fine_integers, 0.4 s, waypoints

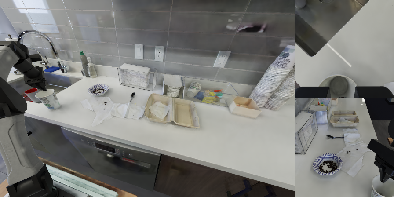R 340 344 138, 38 35 -86, 70 -71 2, 6. Camera 22 -369 482, 76 22 -61, 30 -95 3
33950,34369,13816,-26461,-10885,-7401,577

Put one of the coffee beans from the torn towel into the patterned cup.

33012,34604,15551,-25963,-11098,-7523,68
